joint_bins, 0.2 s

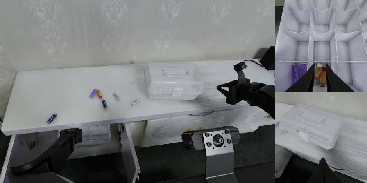R joints -86 81 93 -134 -87 -33 30, 506 -286 517, 77 27 -58, 34 -94 1, 0. L joints 39 -30 -79 46 78 13 -8, 649 310 69, 65 -3 -76, -5 -100 0, 19. Torso joints 274. Base. Camera 81 193 1022, 64 -23 -73, -21 -97 12

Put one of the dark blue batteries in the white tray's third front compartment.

128 128 128 128 128 128 128 0 128 128 128 130 127 134 129 49 128 128 128 128
